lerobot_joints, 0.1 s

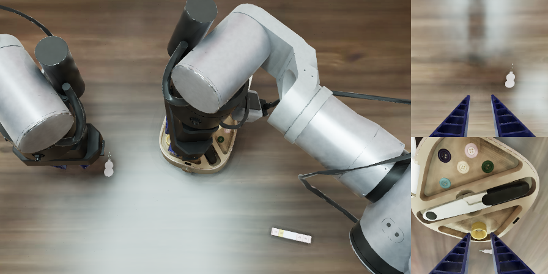R joints -61 -15 45 -66 -57 81 41, 388 42 53, -3 21 -98, -99 -16 0, 27. L joints -54 52 -59 -95 67 81 36, 351 195 46, 0 0 -100, 1 -100 0, 29. Camera 150 1 866, 28 -2 -96, -1 -100 1
{"right_j1.pos": -61.4, "right_j2.pos": -14.6, "right_j3.pos": 45.3, "right_j4.pos": -66.1, "right_j5.pos": -56.8, "right_j6.pos": 81.5, "right_j7.pos": 40.8, "right_grip.pos": 27, "left_j1.pos": -54.1, "left_j2.pos": 52.1, "left_j3.pos": -59.1, "left_j4.pos": -95.0, "left_j5.pos": 66.7, "left_j6.pos": 80.8, "left_j7.pos": 35.5, "left_grip.pos": 28}

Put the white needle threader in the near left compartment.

{"right_j1.pos": -62.7, "right_j2.pos": -16.1, "right_j3.pos": 46.7, "right_j4.pos": -67.6, "right_j5.pos": -59.1, "right_j6.pos": 81.5, "right_j7.pos": 42.2, "right_grip.pos": 25, "left_j1.pos": -54.1, "left_j2.pos": 52.1, "left_j3.pos": -59.1, "left_j4.pos": -95.0, "left_j5.pos": 66.7, "left_j6.pos": 80.8, "left_j7.pos": 35.5, "left_grip.pos": 29}
